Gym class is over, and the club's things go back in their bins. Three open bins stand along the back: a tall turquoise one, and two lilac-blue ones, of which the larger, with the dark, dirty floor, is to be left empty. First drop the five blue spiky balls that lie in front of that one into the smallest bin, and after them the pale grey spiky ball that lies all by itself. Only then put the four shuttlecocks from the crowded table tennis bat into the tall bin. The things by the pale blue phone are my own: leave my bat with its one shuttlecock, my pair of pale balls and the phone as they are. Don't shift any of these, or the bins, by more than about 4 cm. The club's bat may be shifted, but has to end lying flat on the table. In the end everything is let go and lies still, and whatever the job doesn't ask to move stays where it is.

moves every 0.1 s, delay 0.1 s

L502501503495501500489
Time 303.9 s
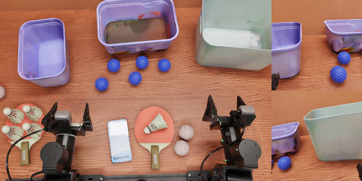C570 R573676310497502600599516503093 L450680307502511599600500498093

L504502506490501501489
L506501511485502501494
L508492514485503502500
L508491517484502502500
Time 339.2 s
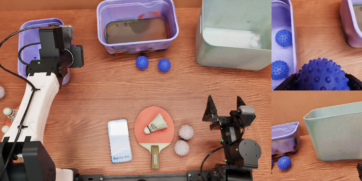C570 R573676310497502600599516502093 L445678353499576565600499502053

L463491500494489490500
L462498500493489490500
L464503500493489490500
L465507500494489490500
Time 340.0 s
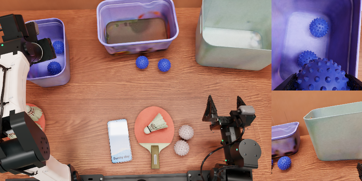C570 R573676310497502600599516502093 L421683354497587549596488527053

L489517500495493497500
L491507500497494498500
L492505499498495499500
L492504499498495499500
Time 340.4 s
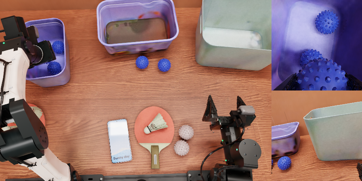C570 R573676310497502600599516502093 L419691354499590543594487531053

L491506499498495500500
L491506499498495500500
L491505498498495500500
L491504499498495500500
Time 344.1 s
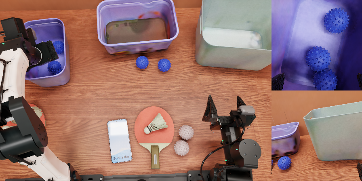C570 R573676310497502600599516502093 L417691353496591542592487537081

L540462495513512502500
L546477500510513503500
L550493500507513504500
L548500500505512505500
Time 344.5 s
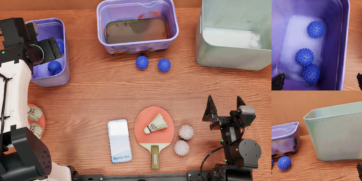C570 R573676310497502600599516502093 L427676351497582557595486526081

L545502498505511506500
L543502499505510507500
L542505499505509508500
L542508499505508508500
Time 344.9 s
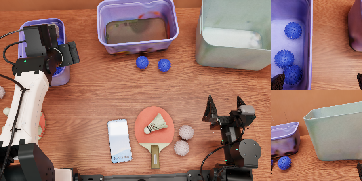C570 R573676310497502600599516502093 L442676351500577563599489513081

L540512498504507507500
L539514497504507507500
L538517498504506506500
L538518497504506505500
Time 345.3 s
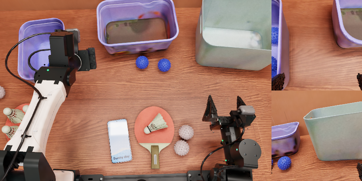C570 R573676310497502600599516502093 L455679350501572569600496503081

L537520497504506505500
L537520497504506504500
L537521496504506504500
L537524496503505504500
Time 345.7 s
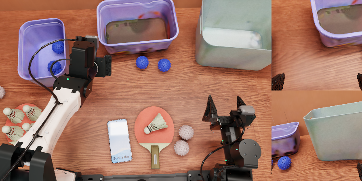C570 R573676310497502600599516502093 L466683350504568573600500495081

L537527496502505504500
L536531496502505505500
L535535495501505505500
L535536495501505505500
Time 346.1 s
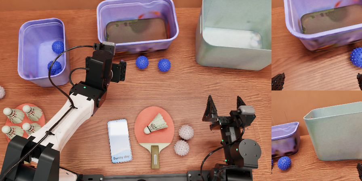C570 R573676310497502600599516502093 L480688349509561579599504486081

L535536495501505505500
L535536494501506505500
L523529494499504505500
L521527494499503505500
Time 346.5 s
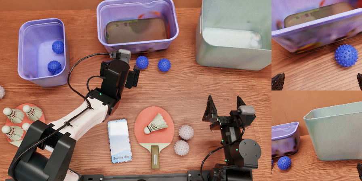C570 R573676310497502600599516502093 L490694349512556582598507480081

L522524496501503505500
L524526496500504505500
L516525495498503505500
L513522495499503505500
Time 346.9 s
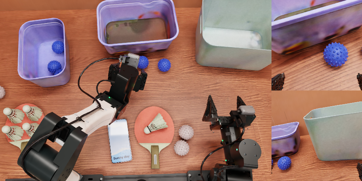C570 R573676310497502600599516502093 L497698348514554583597509477081

L513519496500503504500
L514522495499503505500
L513522495498503505500
L512521495498503504500
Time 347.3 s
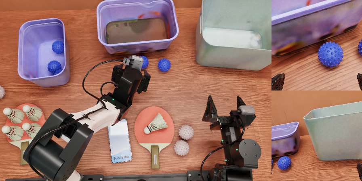C570 R573676310497502600599516502093 L500700348515552584596511476081

L512519495499503504500
L513519495499503504500
L512520495498503504500
L508518495498502504500
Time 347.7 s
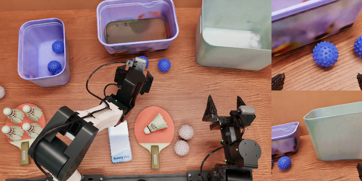C570 R573676310497502600599516502093 L503702348517551584596512474081

L506516496498502504500
L506514496498502504500
L505515496498502504500
L505515496498502503500
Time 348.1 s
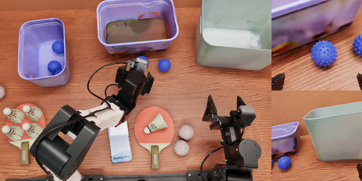C570 R573676310497502600599516502093 L503703348517551584596512474081

L505515496498501503500
L504513496498501503500
L503506498
hold
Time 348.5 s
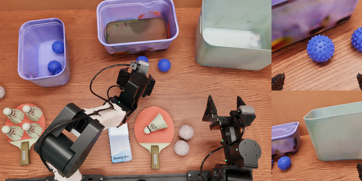C570 R573676310497502600599516502093 L504706347516553583595514472081

hold
hold
L503508512
L506515524
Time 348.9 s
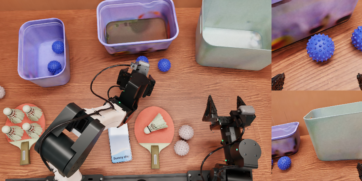C570 R573676310497502600599516502093 L505707347516553583595515472081

L507517532
L508509533
L505502532502501497500
L503498524502501497500
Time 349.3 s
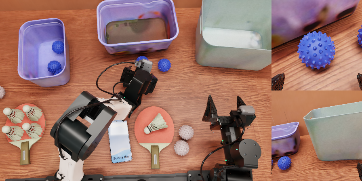C570 R573676310497502600599516502093 L507715353515555582595517472081

L503498520501501497500
L504498519501501497500
L503498520502501497500
L502499518501500497500
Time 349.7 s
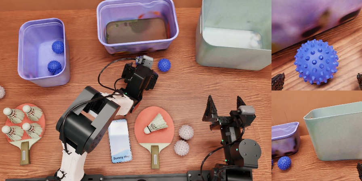C570 R573676310497502600599516502093 L508716357515554583594517472081

L501498517
L502497517501500497500
L501497517
L500499516
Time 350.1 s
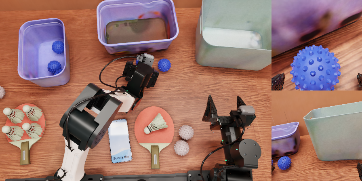C570 R573676310497502600599516502093 L509718360515554583595517472081

L500497514501501498494
L499495511501501498494
L500494510501501498489
L500493510501500497489
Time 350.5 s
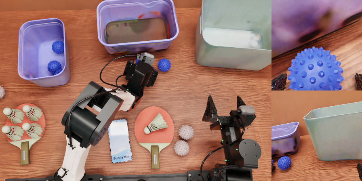C570 R573676310497502600599516502093 L509719361515554583594517472074

L499493510501500497489
L499493510501500497489
L499496507501500498489
L501498503500500499489
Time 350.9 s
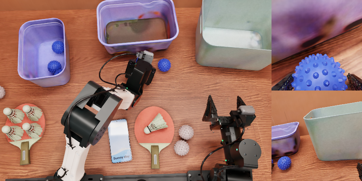C570 R573676310497502600599516502093 L509718363516553583595516472057

L501500501500500499489
L501500501500500499489
L500500500500500500494
L500500500500500500494
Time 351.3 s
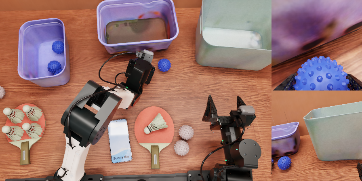C570 R573676310497502600599516502093 L509718364516553583595515472053

L500500500500500500494
L500500500500500500504
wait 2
L494486495498498499500
L488473490497495497500
L476456483495492495500
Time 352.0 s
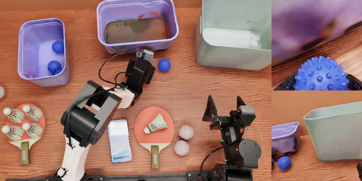C570 R573676310497502600599516502093 L508717363516555582595515472053

L466442480496489492500
L456437481497486490500
L451441483497485489500
L453456486496487490500
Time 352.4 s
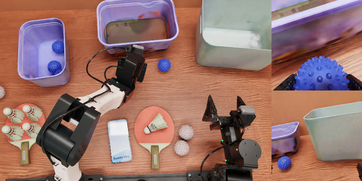C570 R573676310497502600599516502093 L497702358509561578598510481053

L458467488496489491500
L463474490496491492500
L465474492497492492500
L466471496499492492500
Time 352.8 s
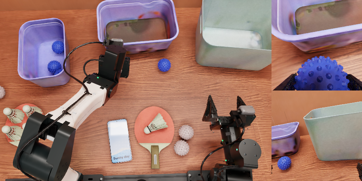C570 R573676310497502600599516502093 L482694355503567574600503493053

L467466500500492492500
L468464504501492492500
L468463505501492492500
L468465506501492492500
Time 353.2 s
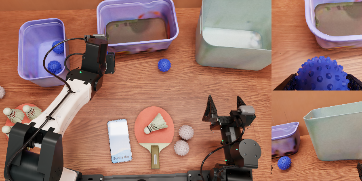C570 R573676310497502600599516502093 L469689354500571570600498503053

L468466506501493492500
L468467507501493492500
L467468507501493493500
L467471508500493493500
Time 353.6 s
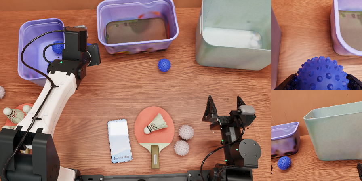C570 R573676310497502600599516502093 L459683356498574567599492511053

L467477508499493493500
L466485509498493493500
L466491509497493493500
L466494510497493493500
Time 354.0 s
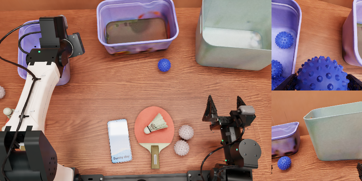C570 R573676310497502600599516502093 L444675360496576565597486522053

L466495511497492492500
L467499511497492492500
L467502511497492492500
L469508511496493493500
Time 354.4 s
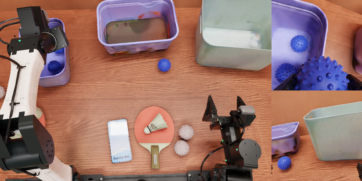C570 R573676310497502600599516502093 L433675363496579561594482530053

L470512511496493493500
L474518512495493494500
L476523512495493495500
L486515508497495496500
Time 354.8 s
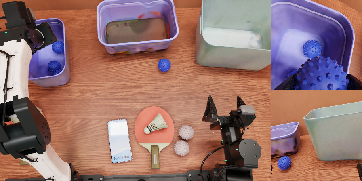C570 R573676310497502600599516502093 L420681368496583555589478540053

L491515506497496497500
L493513507497496498500
L492515508497496499500
L493512503497497499500
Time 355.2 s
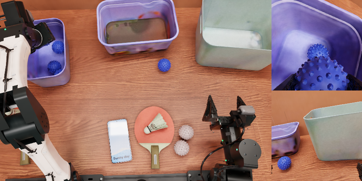C570 R573676310497502600599516502093 L417687371496585552587477544053

L494511502497497500500
L494507503498497500500
L494507503498497501500
L495508501497497501500
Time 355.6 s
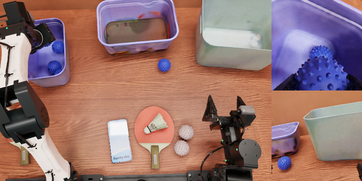C570 R573676310497502600599516502093 L415692373496587550586478545053

L495508501497497501500
L495507501498497501500
L494507501498496501500
L494506501498496501500
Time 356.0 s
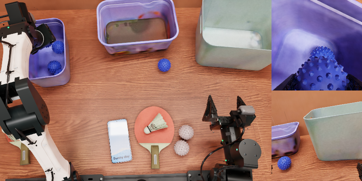C570 R573676310497502600599516502093 L415695373497588548586478546053

L495503501499497502500
L496500499499497502500
L496499499499497502530
L496499499500498501530
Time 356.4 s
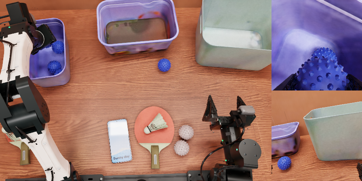C570 R573676310497502600599516502093 L415696374496588547585478547059

L497499499499498501516
L498500498
L498500499
hold
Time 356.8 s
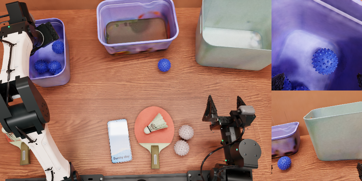C570 R573676310497502600599516502093 L414696374495588547585479549081

hold
hold
hold
hold
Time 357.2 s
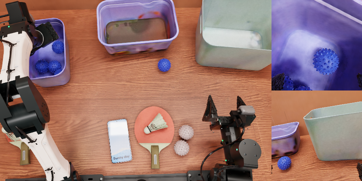C570 R573676310497502600599516502093 L414696374494588546585480549081

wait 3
L505484496504503500500
L509469493507507500500
L523454487510512501500
L535439485514517502500
L544443486514519504500
L548457488512520505500
